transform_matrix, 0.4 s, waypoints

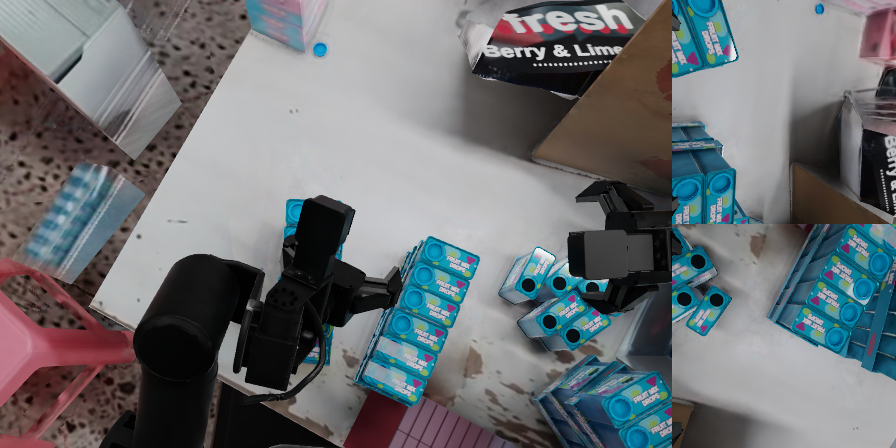R 342 -246 274, 12 35 -93, 97 17 19, 107. L 304 21 252, 56 -33 -76, -30 -93 19, 107. Camera 176 30 1057, 20 2 -98, 12 -99 0
right matrix: -0.223 0.968 0.116 0.342 0.920 0.170 0.354 -0.246 0.323 0.186 -0.928 0.274; gripper: 0.107
left matrix: 0.773 -0.302 0.558 0.304 -0.124 -0.934 -0.334 0.021 0.622 0.189 -0.759 0.252; gripper: 0.107

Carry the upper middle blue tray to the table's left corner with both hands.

right matrix: -0.586 0.804 -0.105 0.336 0.756 0.589 0.285 -0.199 0.291 0.088 -0.953 0.254
left matrix: 0.772 -0.485 0.410 0.265 -0.361 -0.867 -0.344 -0.024 0.522 0.117 -0.845 0.234
